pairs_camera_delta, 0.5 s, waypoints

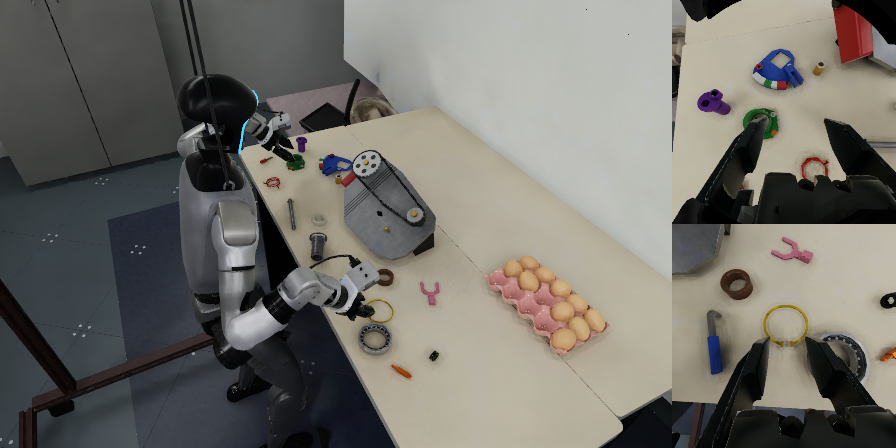R 67 179 1018, 60 30 74, 49 60 -64, 38. L -134 -214 1394, 71 45 54, 15 66 -74, 66. Camera 863, 0 -74 -67

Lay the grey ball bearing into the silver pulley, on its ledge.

R: position x=+1 y=+19 z=+19 rotation rx=+0.4 ry=-0.3 rz=-0.4 grip=-1 | L: position x=+0 y=+0 z=+0 grip=-1
